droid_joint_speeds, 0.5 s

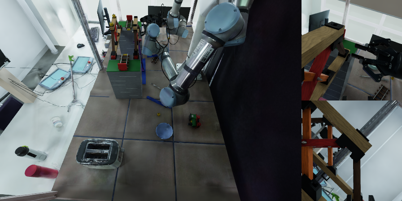R joints 16 -63 116 -45 19 -8, 509 -137 446, 100 8 -1, 6 -72 69, 28. L joints -48 -124 -111 -145 -123 -36, 458 33 458, 20 -86 -48, -91 -34 23, 34. Camera 384 1118 1019, 2 -57 -82, -100 -5 1

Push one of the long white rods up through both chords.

[0.00, 0.00, 0.00, 0.00, 0.00, 0.00, 0.68, 0.09, 0.12, -0.04, 0.08, 0.06, -0.02, 0.61]
